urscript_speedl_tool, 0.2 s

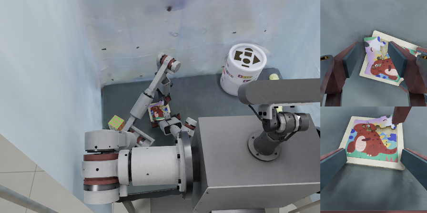R 11 1101 626, -25 68 69, 94 0 33, 78. L 16 1076 713, 3 100 2, 53 0 -85, 46. Camera 1112, 0 85 53, 100 0 0

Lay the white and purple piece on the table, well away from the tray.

speedl(in_tool([-0.001, 0.000, -0.001, 0.00, 0.00, 0.00]), a=5) # right
rq_move(0) # right
speedl(in_tool([-0.015, 0.001, -0.001, 0.02, -0.18, -0.19]), a=5) # left
rq_move(102) # left
